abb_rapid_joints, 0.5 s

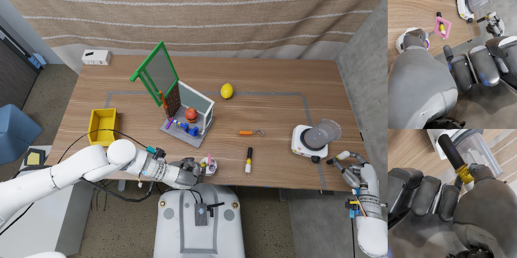R joints -116 -47 24 -96 18 25 -25, 373 -533 134, 75 44 -50, -51 86 -1, 17, tips -51 -149 234, -50 -175 235, -26 -143 137, -5 -145 133, 14 -152 126. L joints 10 77 72 -140 129 -18 42, 331 3 171, 71 -57 -42, -63 -78 0, 41, tips -62 144 218, -62 196 219, -29 154 120, -8 155 117, 11 162 110. Camera 146 2 863, 42 2 -91, 2 -100 -2
T_ROB_R: MoveAbsJ [-116.4,-47.3,23.7,-96.1,18.2,25.4,-25.1], vmax, fine, tool0;
T_ROB_R: g_MoveTo 16.7;
T_ROB_R: Set_thumb [-51.1,-149.5,233.9];
T_ROB_R: Set_index [-50.0,-175.0,235.2];
T_ROB_R: Set_middle [-25.7,-143.5,137.5];
T_ROB_R: Set_ring [-4.9,-145.4,133.5];
T_ROB_R: Set_little [14.4,-152.0,125.5];
T_ROB_L: MoveAbsJ [10.2,76.8,72.1,-139.7,128.9,-17.8,41.6], vmax, fine, tool0;
T_ROB_L: g_MoveTo 41.3;
T_ROB_L: Set_thumb [-62.2,144.0,218.1];
T_ROB_L: Set_index [-62.0,195.6,219.2];
T_ROB_L: Set_middle [-29.0,153.7,120.4];
T_ROB_L: Set_ring [-8.1,155.3,117.4];
T_ROB_L: Set_little [11.5,161.5,109.9];

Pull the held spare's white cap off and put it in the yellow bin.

T_ROB_R: MoveAbsJ [-121.2,-49.1,25.8,-105.3,15.9,21.0,-25.7], vmax, fine, tool0;
T_ROB_R: g_MoveTo 8.8;
T_ROB_R: Set_thumb [-51.2,-149.4,234.0];
T_ROB_R: Set_index [-50.3,-175.9,235.5];
T_ROB_R: Set_little [14.4,-152.1,125.5];
T_ROB_L: MoveAbsJ [3.2,69.9,68.4,-142.9,115.0,-32.7,31.5], vmax, fine, tool0;
T_ROB_L: g_MoveTo 44.0;
T_ROB_L: Set_thumb [-61.9,144.5,218.0];
T_ROB_L: Set_index [-61.7,194.9,219.2];
